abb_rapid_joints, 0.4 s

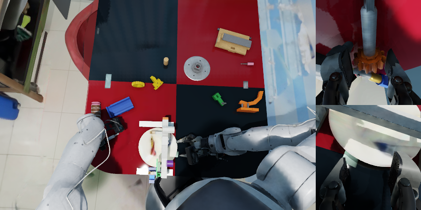R joints 65 24 -123 -121 -80 -1 -5, 203 -116 42, 47 74 -49, 88 -44 18, 58. L joints -9 -88 54 -58 10 -42 -38, 455 153 18, -6 17 -98, -99 15 9, 42. Camera 253 -33 994, 17 -14 -97, -64 -77 0
T_ROB_R: MoveAbsJ [65.0,23.7,-123.1,-121.3,-79.7,-0.7,-4.7], vmax, fine, tool0;
T_ROB_R: g_MoveTo 58.3;
T_ROB_L: MoveAbsJ [-8.9,-87.6,54.0,-58.0,9.5,-42.1,-38.3], vmax, fine, tool0;
T_ROB_L: g_MoveTo 41.8;

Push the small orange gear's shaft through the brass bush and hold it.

T_ROB_R: g_MoveTo 58.2;
T_ROB_L: MoveAbsJ [-16.2,-85.1,53.1,-65.5,6.0,-42.3,-41.4], vmax, fine, tool0;
T_ROB_L: g_MoveTo 0.6;
